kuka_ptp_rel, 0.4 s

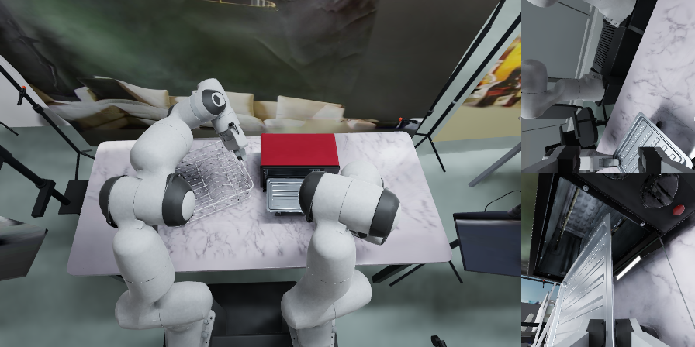R joints 16 17 -47 -156 99 105 -50, 377 -292 111, 62 66 -43, -3 -52 -85, 8. L joints 5 22 -18 -95 -28 76 -86, 480 7 335, -70 -39 -60, 53 29 -80, 40. Camera -113 -40 1241, 50 -2 -87, -4 -100 0

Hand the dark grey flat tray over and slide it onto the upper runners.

R: PTP_REL {A1 -0.63, A2 1.08, A3 1.43, A4 1.49, A5 0.60, A6 -0.54, A7 0.89}
R: GRIP(0.0)
L: PTP_REL {A1 0.14, A2 0.01, A3 -0.03, A4 -0.02, A5 -0.05, A6 -0.05, A7 0.16}
